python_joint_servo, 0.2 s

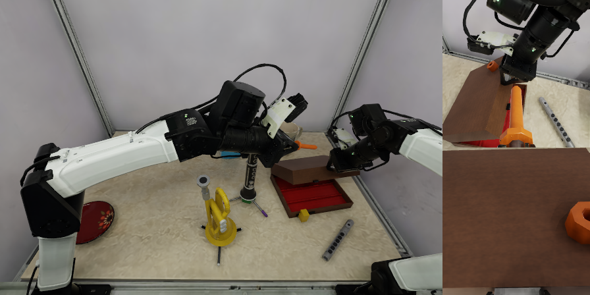R joints 8 73 66 -54 -1 -2, 308 -352 184, 47 9 -88, 18 -98 0, 30. L joints -69 115 122 -30 0 0, 208 -153 352, 32 -87 -38, -94 -35 0, 9. Camera -170 7 659, 77 0 -64, 0 -100 0
right.servo_j([0.147, 1.275, 1.157, -0.946, -0.015, -0.028])
right.gripper.move(0.030)
left.servo_j([-1.213, 2.007, 2.132, -0.516, 0.003, 0.006])
left.gripper.move(0.009)

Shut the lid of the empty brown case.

right.servo_j([0.137, 1.208, 1.012, -0.922, -0.023, -0.045])
right.gripper.move(0.028)
left.gripper.move(0.003)
